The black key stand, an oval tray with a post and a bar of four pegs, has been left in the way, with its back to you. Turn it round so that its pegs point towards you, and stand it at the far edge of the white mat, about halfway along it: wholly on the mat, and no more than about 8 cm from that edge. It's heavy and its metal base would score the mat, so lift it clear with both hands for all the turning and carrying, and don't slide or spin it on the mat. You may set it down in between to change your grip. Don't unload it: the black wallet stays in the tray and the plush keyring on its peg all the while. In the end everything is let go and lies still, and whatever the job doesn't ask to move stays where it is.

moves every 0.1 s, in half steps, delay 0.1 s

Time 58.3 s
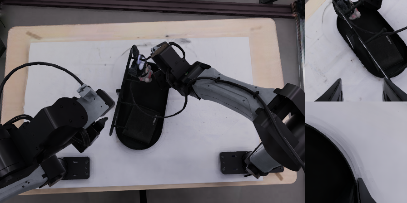C580 R513698311478590538587500549005 L471643269534583545574505433045

R500506500 L519508485496436478500
R500506500 L515514485495438480500
R500506500 L513520487495442482500
R500506500 L511522489495446484500
R500506500 L510528495495454486500
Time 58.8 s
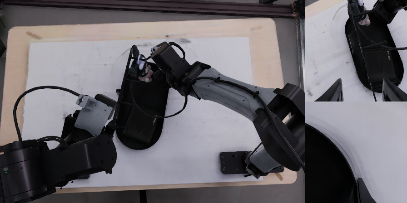C580 R513698311478590538587500549005 L474644267523578558592501462045

R500506500 L510534501495460488500
R500506500 L509544509493474489500
R500506500 L511550513491486491500
R500506500 L515546511491494491500
R500506500 L519538511491498491500
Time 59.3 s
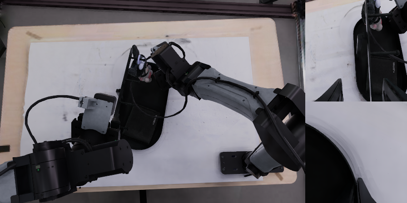C580 R513698311478590538587500549005 L474650270514576563598499480045

R500506500 L524532506491504491500
R500506500 L522532504488506493500
R500506500 L522532500488508495500
R500506500 L520530495488508495500
R500506500 L523532494486508495500
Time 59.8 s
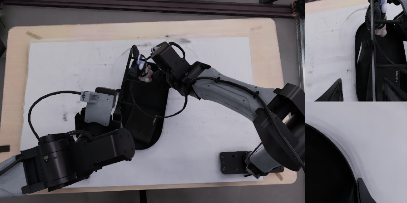C580 R513698311478590538587500549005 L475653274514575565598498482045

R500506500 L521532493486508495500
R500506500 L521532493484508495500
R500506500 L521530487484510495500
R500506500 L521526485484510495500
R500506500 L519524483484510495500
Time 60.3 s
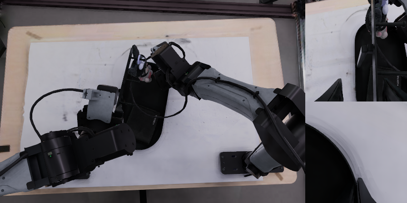C580 R513698311478590538587500549005 L476654276514574565598498482045

R500506500 L517524483484508497500
R500506500 L515524483484508497500
R500506500 L515524481484508497500
R500506500 L515522481484508495500
R500506500 L515522481484508495500
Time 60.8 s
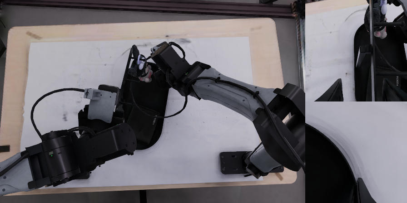C580 R513698311478590538587500549005 L476654276514574565598498481045

R500506500 L515522481484508495500
R500506500 L515522481484508495500
R500506500 L515522481484508495500
R500506500 L513520483486508497500
R500506500 L511514487488506497500
R500506500 L509508491492504497500
R500506500 L506506494494502498500
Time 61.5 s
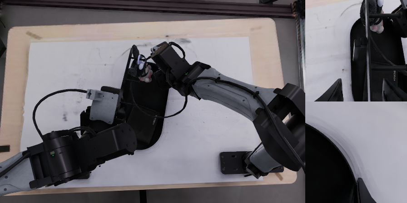C580 R513698311478590538587500549005 L477657274517577562598496479045

R500506500 L504506494
R500506500 L504506494
R500506500 L504506494
R500506500 L504506494
R500506500 L504506494
R500506500 L504506494
R500506500 L504506494
R500506500 L502504496
R500506500 L502504498
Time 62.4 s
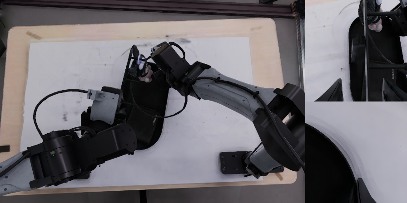C580 R513698311478590538587500549005 L478657274518578560598495479045

R500506500
R500506500
R500506500
R500506500
R500506500 L500500500500500502460
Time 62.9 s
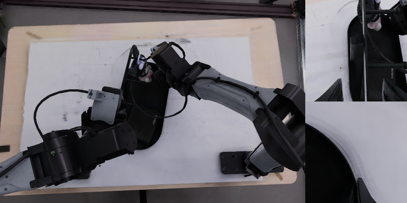C580 R513698311478590538587500549005 L478657274518578560597494478045

R500506500 L500500500500500502460
R500506500 L500500500500500500475
R500506500 L494498500
R500506500 L492498499
R500506500 L492498499
R500506500 L492498499
R498482506504500500496 L492480503506500504498
R497458514508502503496 L489464507510502505498
R497434514508502503496 L489438507508502505498
R497410514508502503496 L490414505508502505498
